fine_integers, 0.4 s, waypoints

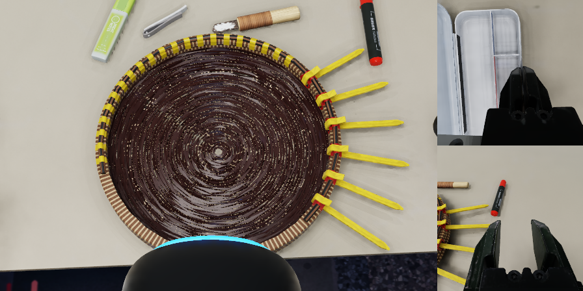R 351 -284 149, 90 23 -36, 25 -97 -1, 31. L 275 353 66, 57 -6 -82, -5 -100 4, 2. Camera -2 0 864, 36 1 -93, 1 -100 -1
35104,-28413,14864,-24539,-3015,-16891,3112,27535,35271,6614,29511,-511,9165,200

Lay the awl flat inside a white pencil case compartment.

35091,-28391,14866,-24562,-2972,-16946,3162,27214,36654,6728,29811,-211,9262,0
